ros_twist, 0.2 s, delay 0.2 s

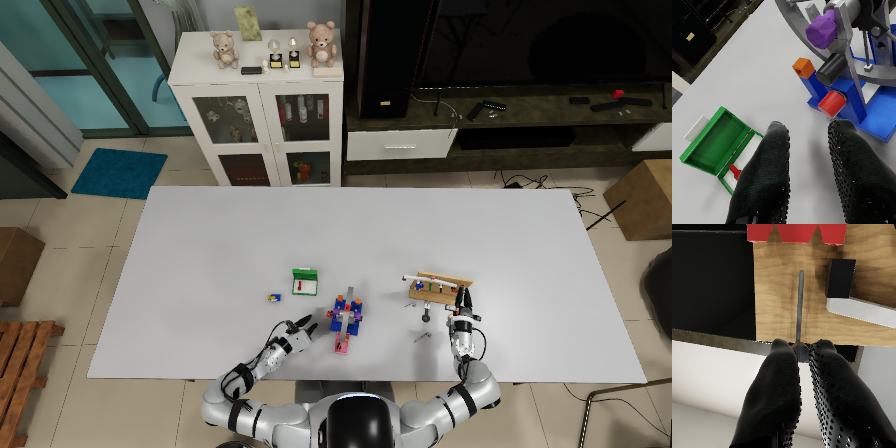R 360 -362 150, 97 -24 -10, 24 97 -1, 9. L 284 109 113, 69 -67 -28, -71 -52 -49, 21. Camera 28 42 1169, 49 -1 -87, -1 -100 0

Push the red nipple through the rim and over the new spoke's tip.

right_twist: {linear: {x: 0.002, y: -0.001, z: -0.005}, angular: {x: 0.01, y: 0.01, z: -0.01}}
right_gripper: {position: 0.000}
left_twist: {linear: {x: 0.070, y: 0.037, z: -0.019}, angular: {x: -0.17, y: 0.35, z: 0.56}}
left_gripper: {position: 0.020}
